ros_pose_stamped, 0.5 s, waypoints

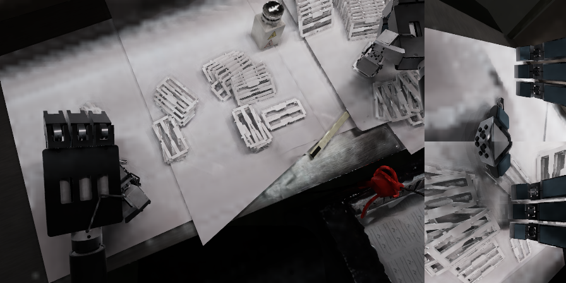R 628 -316 21, -10 -12 -99, -68 73 -2, 27, tips -109 -68 129, -100 -100 125, -74 -117 127, -52 -136 121. L 424 272 30, 27 44 -86, 65 58 49, 43, tips -108 67 130, -109 114 132, -85 132 132, -61 151 125. Camera 288 57 547, 29 -1 -96, -2 -100 0
right_pose: {position: {x: 0.6284, y: -0.3161, z: 0.0208}, orientation: {x: 0.365, y: -0.928, z: 0.036, w: 0.068}}
right_gripper: {position: 0.0266}
right_thumb: {thumb_x: -0.1087, thumb_y: -0.0682, thumb_z: 0.1287}
right_index: {index_x: -0.0997, index_y: -0.0998, index_z: 0.1253}
right_middle: {middle_x: -0.0744, middle_y: -0.1166, middle_z: 0.1267}
right_ring: {ring_x: -0.0520, ring_y: -0.1356, ring_z: 0.1208}
left_pose: {position: {x: 0.4242, y: 0.2724, z: 0.0304}, orientation: {x: 0.378, y: 0.887, z: 0.263, w: 0.038}}
left_gripper: {position: 0.0426}
left_thumb: {thumb_x: -0.1081, thumb_y: 0.0665, thumb_z: 0.1303}
left_index: {index_x: -0.1092, index_y: 0.1136, index_z: 0.1324}
left_middle: {middle_x: -0.0846, middle_y: 0.1319, middle_z: 0.1324}
left_ring: {ring_x: -0.0615, ring_y: 0.1508, ring_z: 0.1251}

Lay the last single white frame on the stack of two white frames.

right_pose: {position: {x: 0.6160, y: -0.2878, z: 0.0200}, orientation: {x: 0.359, y: -0.930, z: 0.039, w: 0.071}}
right_gripper: {position: 0.0263}
right_thumb: {thumb_x: -0.1078, thumb_y: -0.0680, thumb_z: 0.1290}
right_index: {index_x: -0.0997, index_y: -0.0999, index_z: 0.1259}
right_middle: {middle_x: -0.0750, middle_y: -0.1175, middle_z: 0.1272}
right_ring: {ring_x: -0.0516, ring_y: -0.1351, ring_z: 0.1206}
left_pose: {position: {x: 0.4437, y: 0.2969, z: 0.0301}, orientation: {x: 0.375, y: 0.888, z: 0.266, w: 0.033}}
left_gripper: {position: 0.0418}
left_thumb: {thumb_x: -0.1085, thumb_y: 0.0656, thumb_z: 0.1310}
left_index: {index_x: -0.1095, index_y: 0.1139, index_z: 0.1325}
left_middle: {middle_x: -0.0841, middle_y: 0.1313, middle_z: 0.1323}
left_ring: {ring_x: -0.0612, ring_y: 0.1504, ring_z: 0.1250}
